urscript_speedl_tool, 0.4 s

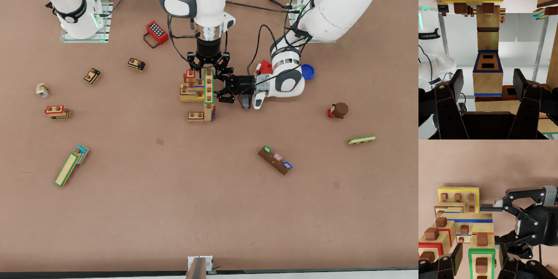R 10 865 532, 0 98 -22, 100 0 0, 52. L 11 936 533, -100 0 0, 0 0 -100, 66. Camera 1050, 1 95 32, 100 -2 0

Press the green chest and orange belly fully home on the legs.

speedl(in_tool([0.000, 0.000, 0.001, 0.00, -0.01, 0.00]), a=5) # right
rq_move(107) # right
speedl(in_tool([0.001, 0.000, 0.000, 0.00, 0.00, 0.00]), a=5) # left
rq_move(67) # left
